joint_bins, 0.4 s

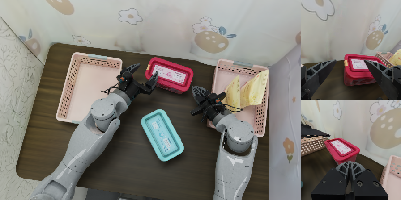R joints -89 -71 97 -97 3 25 49, 507 -171 95, 69 60 -40, 66 -76 -1, 0. L joints 85 -80 -68 -102 -28 30 8, 542 26 125, 87 -39 -31, -32 -91 25, 78. Camera 202 -51 954, 26 5 -96, 19 -98 0

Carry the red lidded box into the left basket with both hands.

129 128 128 129 128 128 128 0 128 128 128 128 128 128 128 254
